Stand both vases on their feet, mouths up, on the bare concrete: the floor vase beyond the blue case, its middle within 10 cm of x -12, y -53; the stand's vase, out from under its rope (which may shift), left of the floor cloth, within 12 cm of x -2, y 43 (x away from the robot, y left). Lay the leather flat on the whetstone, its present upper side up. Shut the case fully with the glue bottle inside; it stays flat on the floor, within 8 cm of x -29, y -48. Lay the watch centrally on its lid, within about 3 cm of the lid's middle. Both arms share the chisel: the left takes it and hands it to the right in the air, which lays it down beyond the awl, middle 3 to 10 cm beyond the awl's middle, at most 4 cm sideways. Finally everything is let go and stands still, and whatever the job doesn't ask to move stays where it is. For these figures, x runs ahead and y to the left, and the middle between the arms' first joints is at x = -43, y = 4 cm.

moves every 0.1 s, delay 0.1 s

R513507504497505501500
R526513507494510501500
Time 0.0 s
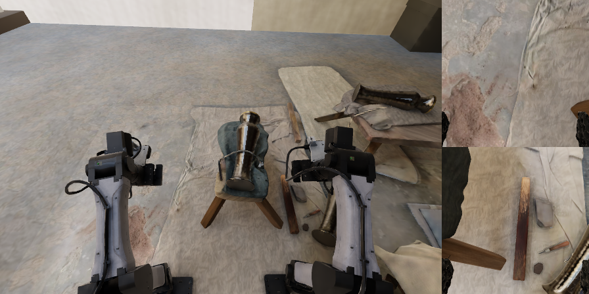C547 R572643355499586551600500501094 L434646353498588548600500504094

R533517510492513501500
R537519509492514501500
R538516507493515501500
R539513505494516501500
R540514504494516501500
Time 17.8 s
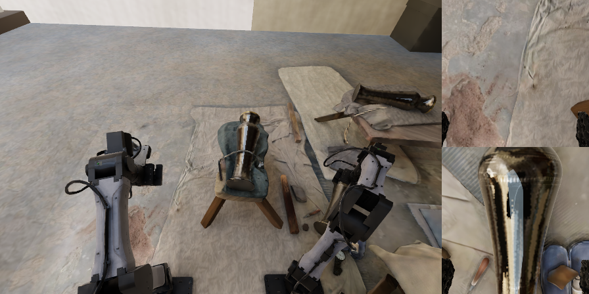C547 R630687361511599509577497436093 L434646353498588548600500504094

R496492491499500504500
R497492492500501503500
R497492493500501503500
R497492493500502503500
R498492492500502503500
R498492492500502503500
R498492492499502503500
R498492492499502503500
R497492492499502503500
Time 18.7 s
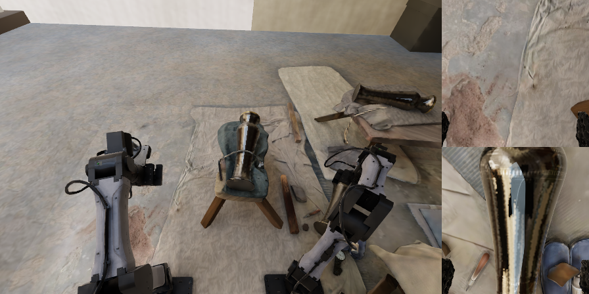C547 R629687360509599508578498437093 L434646353498588548600500504094

R498492493500502503500
R498492493
R498492493
R498505492499502503500
R499519491498503504500
R499532490497503505500
R501539491497503505500
R503526495499503503500
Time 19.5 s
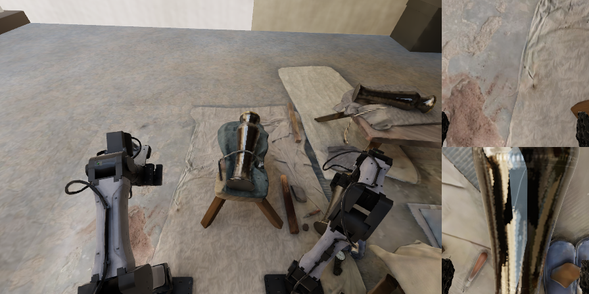C547 R628694358506600504577498437093 L434646353498588548600500504094

R504521497500503502500
R504518498501503501500
R503515496501503501500
R501517495500503502500
R502515496500503502500
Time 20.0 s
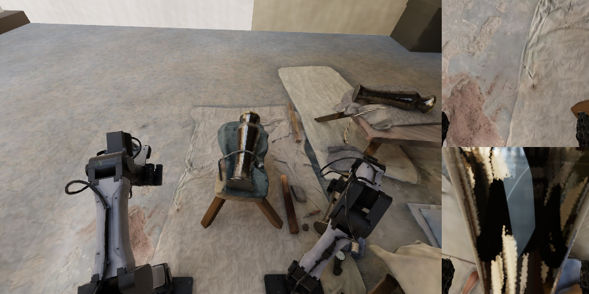C547 R629703358505600503577498437093 L434646353498588548600500504094

R502514496501503502500
R501510496500503502500
R501508495500503502500
R501507495501503501500
R500508494500503502500
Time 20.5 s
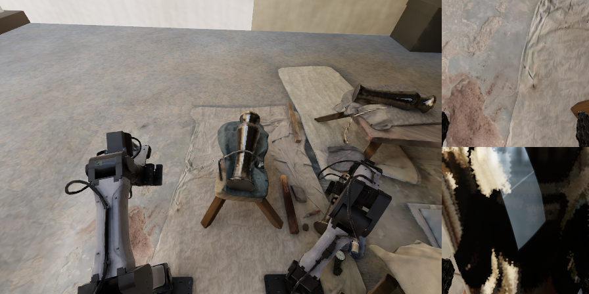C547 R629708359505600504577498436093 L434646353498588548600500504094

R499509494500503502500
R501507495500503502500
R500507495500503502500
R500505494500503502500
R499502494500503502500
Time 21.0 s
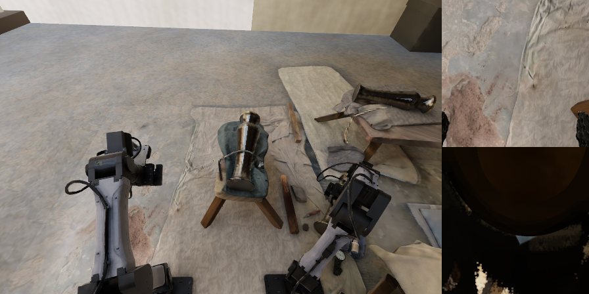C547 R629711359505600504577498436093 L434646353498588548600500504094

R499500494500503502500
R499499494500503502500
R499499494500503503500
R499499493500503503500
R499499494500503503500
R499499493499503503500
R499499493499503502500
R499499493499503502500
R499499494499503502500
R499499494499503502500
R499499493499503502500
R499499493499503502460
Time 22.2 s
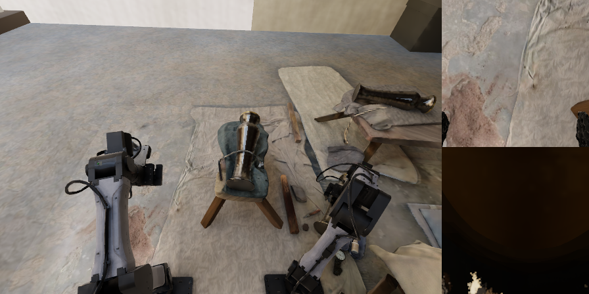C547 R629712359506600504577498436093 L434646353498588548600500504094

R499499493499503502460
R498499494500503503460
R497499495500502503460
R497499495500502503460
R497499495500503503490
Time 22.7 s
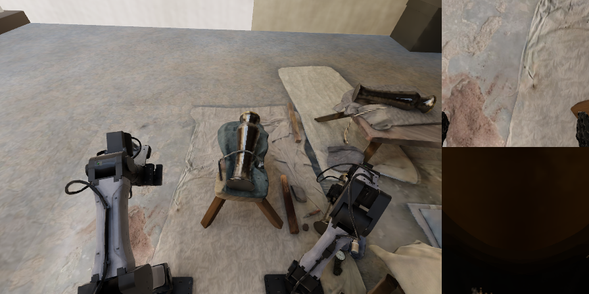C547 R630712359506600504577498436075 L434646353498588548600500504094

R497499495500503503490
R497499495500503503490
R497499495500502503490
R497499495500502503490
R499476497502503501490
R501453499503503499490
R503431500506505494490
R505410502508507490490
R508417504509507488490
R508426502510507488490
R508419500512509483490
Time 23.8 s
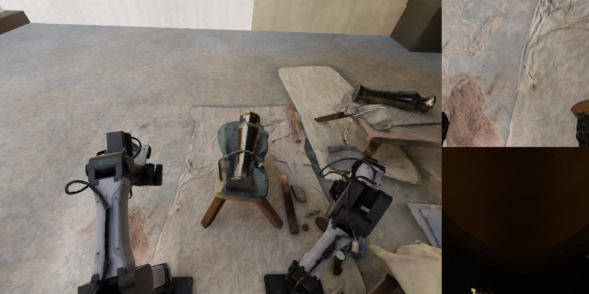C547 R630703359506600504575498434075 L434646353498588548600500504094

R507429499510508485490
R509415500512511481490
R509423502511509482490
R508430503511507484490
R510424504514510480490
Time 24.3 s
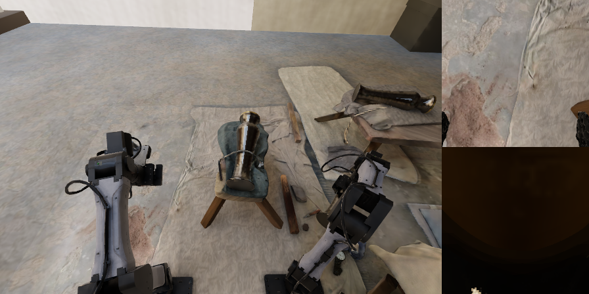C547 R630693359513599507571495429075 L434646353498588548600500504094

R511416504516513476490
R511420504516512477490
R511427503515509480490
R515426505517511477490
R519422506518514473490
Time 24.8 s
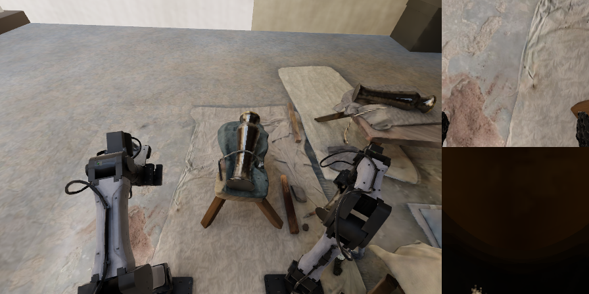C547 R630685359523597510565493424075 L434646353498588548600500504094

R519425507518512475490
R517429507518510477490
R521426508519511474490
R521431506517510476490
R524423509520512471490
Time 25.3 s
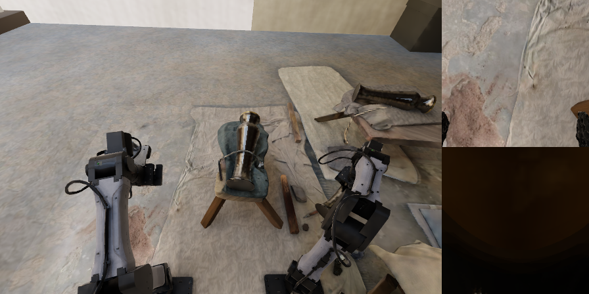C547 R632679360533594511558489419075 L434646353498588548600500504094

R521426508519510473490
R520428507519509475490
R523424508520511472490
R522428506519510474490
R526421509521512469490
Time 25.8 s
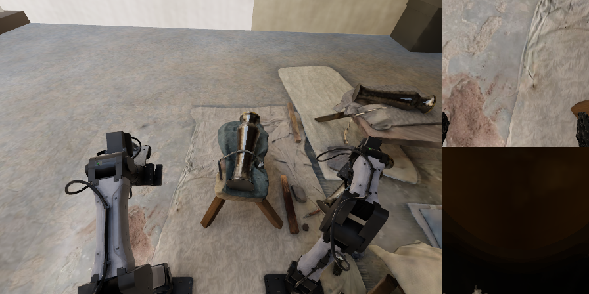C547 R634675362543589513553487416075 L434646353498588548600500504094

R523423507520511472490
R521425505520510474490
R518427503519508477490
R517429501518507478490
R516430501518507479490
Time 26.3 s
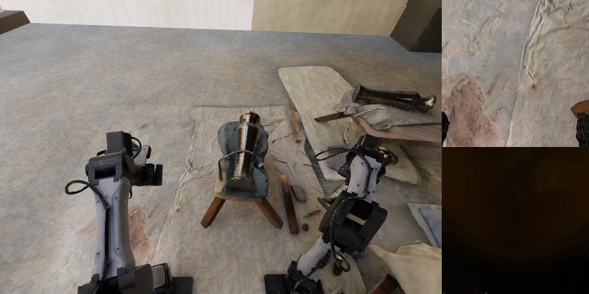C547 R636673364550585514549485414075 L434646353498588548600500504094

R522422505520510472490
R521422506520510473490
R520422505520509474490
R518424504520508476490
R517425501519508478490
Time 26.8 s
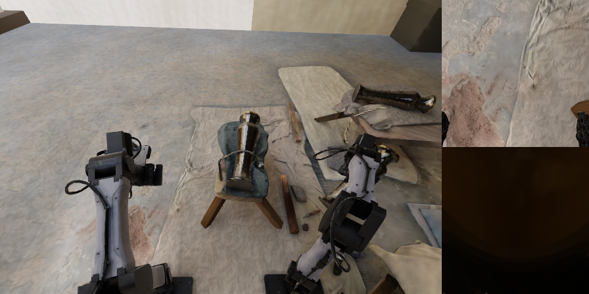C547 R637672365555583514547483413075 L434646353498588548600500504094

R516426501519508478490
R516427501519508479490
R516427501519507479490
R515427501519507479490
R515427501519507479490
R515427501519507479490
R515427501519507479490
R515427501519507479490
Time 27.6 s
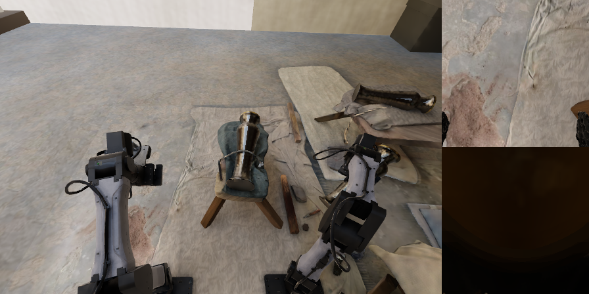C547 R638671365556582513546483413075 L434646353498588548600500504094

R515430501519507480490
R500500500500500500490
R500500500500500500490
R499507501
R500503502
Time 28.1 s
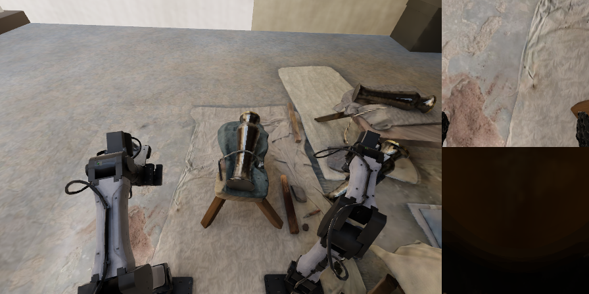C547 R639665363561577516543484411075 L434646353498588548600500504094

R501502503
R502502504
R507496509505500493490
R512490514509501487490
R518483519513503481490
R524469522517504475490
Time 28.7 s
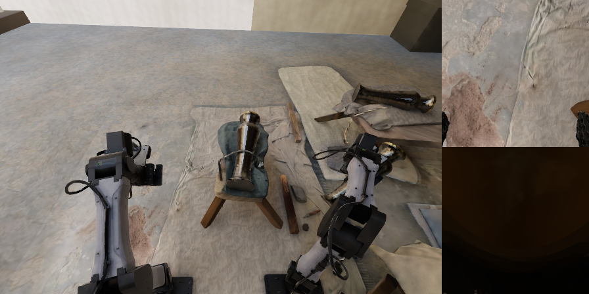C547 R638669364562577515543483411075 L434646353498588548600500504094

R529455524520505469490
R531446524522506466490
R530440522521507464490
R530434521521508463490
R529432519520510463490
